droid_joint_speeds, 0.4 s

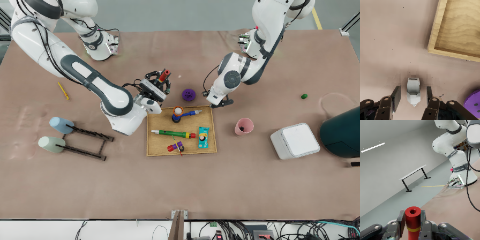R joints -7 51 46 -91 39 87 -98, 342 -52 248, -87 49 -9, 47 76 -45, 24. L joints -34 21 -6 -131 -19 139 -38, 331 196 24, -34 -8 -94, 25 -97 -1, 40. Camera 829 28 933, -34 -2 -94, 0 100 -2

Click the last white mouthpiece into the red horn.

[0.00, 0.00, 0.00, 0.00, 0.00, 0.00, 0.00, 1.00, 0.00, 0.01, 0.00, 0.00, 0.00, 0.01, 0.00, 0.53]
